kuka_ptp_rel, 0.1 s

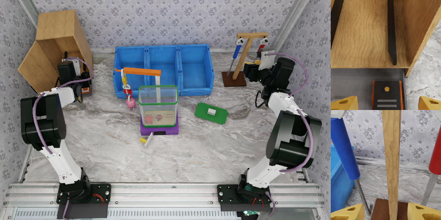R joints -16 94 58 15 -28 -8, 482 -361 210, 92 23 -32, 23 -97 -4, 35. L joints 8 108 62 11 0 -1, 502 387 98, 80 13 -59, 17 -99 0, 48. Camera -153 -5 943, 49 0 -87, 0 -100 0

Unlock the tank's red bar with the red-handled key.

R: PTP_REL {A1 0.33, A2 -0.49, A3 0.28, A4 -0.07, A5 2.85, A6 1.01}
R: GRIP(36.0)
L: GRIP(48.5)
